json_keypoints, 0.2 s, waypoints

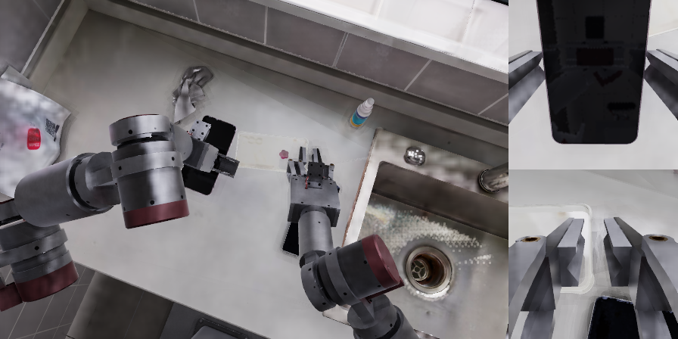R 527 -58 24, 70 18 -70, 24 -97 -1, 15. L 437 127 74, 21 0 -98, -2 -100 0, 71. Camera 275 -32 810, 23 8 -97, 35 -94 0
{"right": {"points": [443.9, -78.9, 107.2, 523.4, -40.9, 23.9, 531.6, -74.9, 23.6]}, "left": {"points": [411.9, 127.5, 191.1, 435.7, 81.7, 73.6, 437.5, 172.3, 73.7]}}

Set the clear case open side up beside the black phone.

{"right": {"points": [442.5, -78.6, 114.1, 524.1, -48.5, 30.9, 528.7, -68.0, 30.7]}, "left": {"points": [412.7, 128.9, 190.3, 437.5, 90.2, 72.8, 437.4, 168.6, 73.1]}}
